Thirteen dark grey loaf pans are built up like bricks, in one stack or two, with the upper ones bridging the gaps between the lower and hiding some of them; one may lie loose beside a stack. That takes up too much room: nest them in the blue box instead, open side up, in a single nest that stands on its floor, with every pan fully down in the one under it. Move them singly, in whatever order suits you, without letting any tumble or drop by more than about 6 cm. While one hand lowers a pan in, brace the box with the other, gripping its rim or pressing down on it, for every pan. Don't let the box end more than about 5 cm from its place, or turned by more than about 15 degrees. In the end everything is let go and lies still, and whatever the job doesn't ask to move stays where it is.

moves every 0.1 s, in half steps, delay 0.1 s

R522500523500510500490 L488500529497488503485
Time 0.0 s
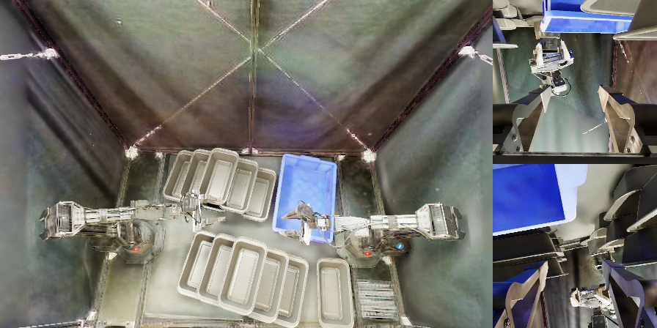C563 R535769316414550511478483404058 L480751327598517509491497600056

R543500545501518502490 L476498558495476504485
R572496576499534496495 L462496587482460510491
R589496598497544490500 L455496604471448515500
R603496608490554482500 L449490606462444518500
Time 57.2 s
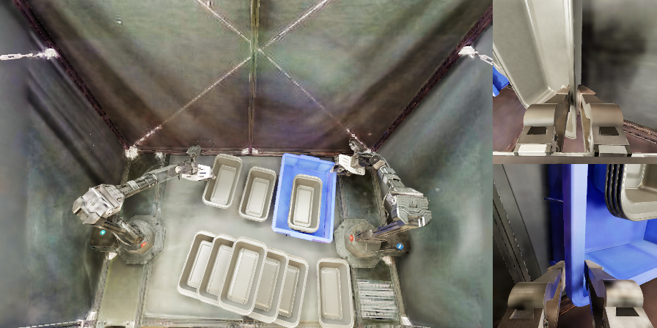C563 R601789382452586515415450516018 L469783377556580524417552521004

L643436495
L650440482504504501497
L653442467506504500497
L652442457506504498497
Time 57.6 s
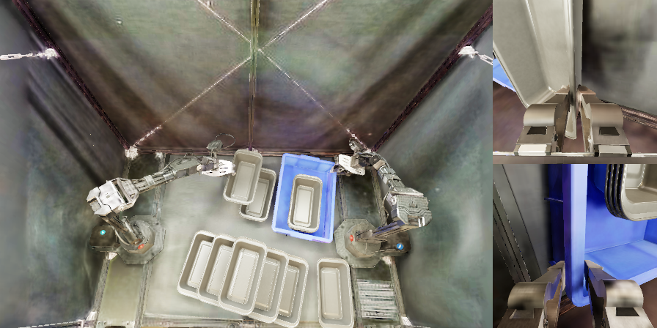C563 R601789382452586515415450516018 L494773375555580523417552520004

L650444449504502499497
L646446444
L647454441506498498497
L648458437505498496497
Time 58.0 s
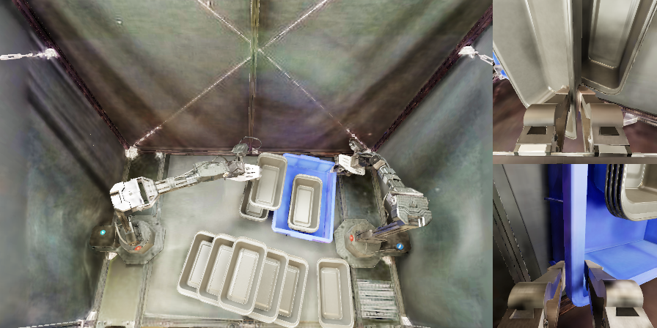C563 R601789382452586515415450516018 L520767365555580524417552519004

L647474439505498496497
L643490441505500496497
L623514451505500496497
L604530463505500494497
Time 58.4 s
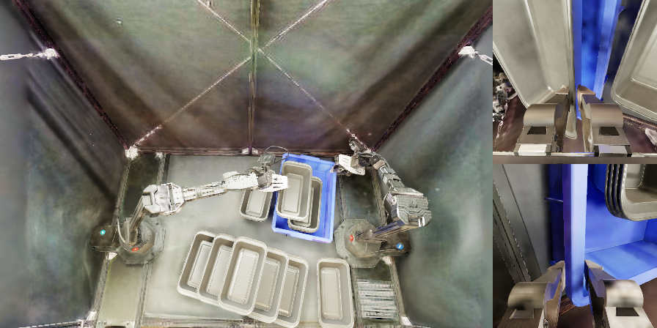C563 R601789382452586515415450516018 L541768355555580525416552519004

L571540480503500495497
L545542496503500495497
L526538502503500495497
L519530507504498492497
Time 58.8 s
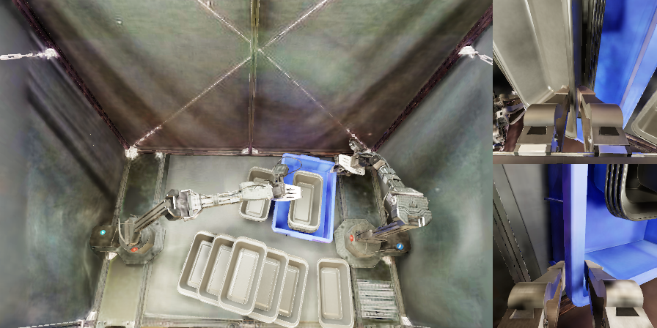C563 R601789382452586515415450516018 L553781351555580525416551520004

L513506507504498492497
L506494505
L502484499
L500482500
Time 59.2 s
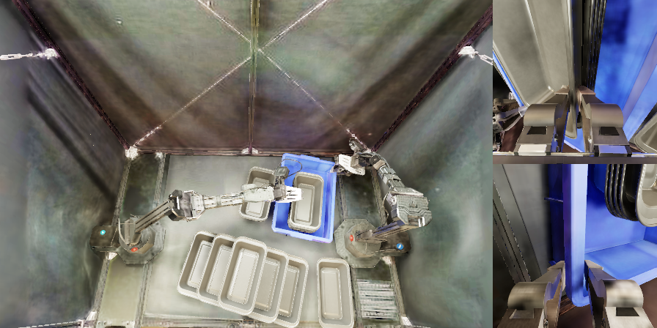C563 R601789382452586515415450516018 L555784351556579526417552519004

L501482502
L501480502
L501480502
L500480500
L500480500
L499482503
L500482500
L500482500
L500482500
L499482503
L499480503
L500482500
L500482500
L500482500
L488464502501500497539
